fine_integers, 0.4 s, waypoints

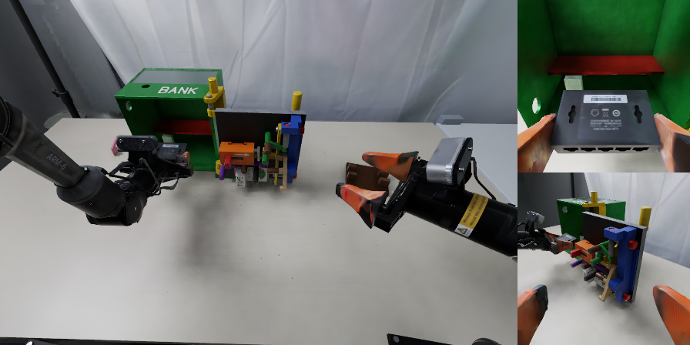R 259 -181 211, 69 70 -17, 71 -71 -2, 99. L 441 216 96, 96 -6 -29, -6 -100 -1, 82. Camera -14 -12 481, 72 0 -70, 0 -100 0
25927,-18062,21128,-19216,-7779,-16120,9890,44054,21609,9602,24968,-899,18601,8190

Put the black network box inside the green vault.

25750,-17679,19315,-19812,-8190,-15399,9971,44758,21034,10352,24623,-765,18986,4070
